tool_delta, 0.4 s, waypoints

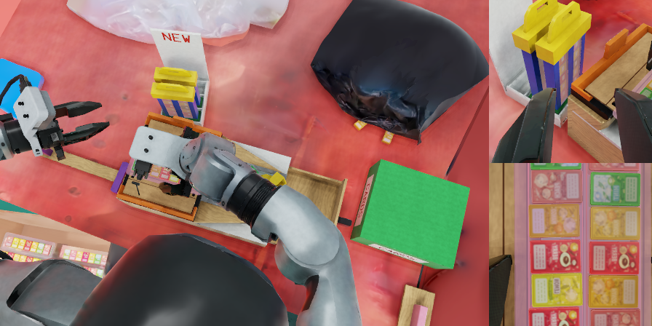R -123 673 166, -47 87 15, 29 0 96, 71. L -233 608 230, 85 34 39, 42 -1 -91, 30. Camera 788, 0 97 25, 100 0 0

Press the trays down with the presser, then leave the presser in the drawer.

R495506455498501505501 L500500500500500500499
